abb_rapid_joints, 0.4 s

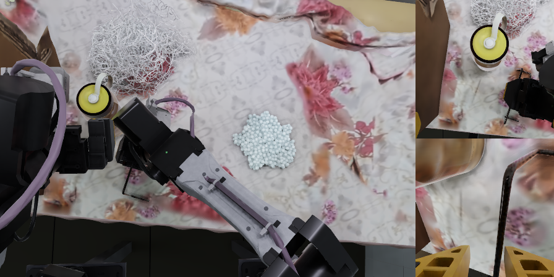R joints 46 105 76 -38 -13 63, 268 103 93, 10 43 -90, -22 -87 -44, 23. L joints -16 77 99 -85 -6 -14, 271 173 321, 48 -1 -88, 1 -100 2, 94. Camera 155 3 851, 19 -7 -98, -2 -100 7
T_ROB_R: MoveAbsJ [45.8,105.3,75.7,-37.6,-12.9,62.6], vmax, fine, tool0;
T_ROB_R: g_MoveTo 23.5;
T_ROB_L: MoveAbsJ [-15.8,77.0,99.4,-84.6,-6.4,-14.4], vmax, fine, tool0;
T_ROB_L: g_MoveTo 94.0;

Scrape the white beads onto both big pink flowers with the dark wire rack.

T_ROB_R: MoveAbsJ [45.8,105.4,73.7,-37.7,-11.7,62.8], vmax, fine, tool0;
T_ROB_R: g_MoveTo 2.0;
